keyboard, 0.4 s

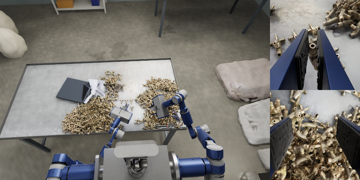R 124 1135 536, -40 90 19, -25 -31 92, 50. L -67 1206 616, 30 46 83, 93 7 -37, 8. Camera 1286, 0 84 54, 100 0 0

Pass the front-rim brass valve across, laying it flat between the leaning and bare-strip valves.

R> d17 r6 s11 k1 e4 L> a2 f15 w2 q3 l2 x8
